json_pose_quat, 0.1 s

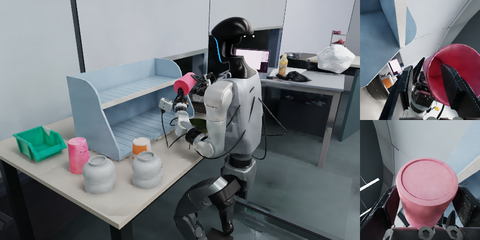R 259 -104 241, 61 58 54, 71 -10 -70, 64. L 269 -46 196, 52 -73 45, -43 23 87, 36. Camera -343 922 528, 49 -78 -37, -85 -53 0
{"right": {"position": [0.259, -0.104, 0.241], "rotation": [0.670, -0.475, 0.054, -0.568], "gripper": 0.064}, "left": {"position": [0.269, -0.046, 0.196], "rotation": [0.776, 0.516, 0.104, 0.347], "gripper": 0.036}}

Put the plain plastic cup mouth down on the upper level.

{"right": {"position": [0.259, -0.104, 0.240], "gripper": 0.047}, "left": {"position": [0.261, -0.018, 0.189], "rotation": [0.777, 0.513, 0.105, 0.350]}}
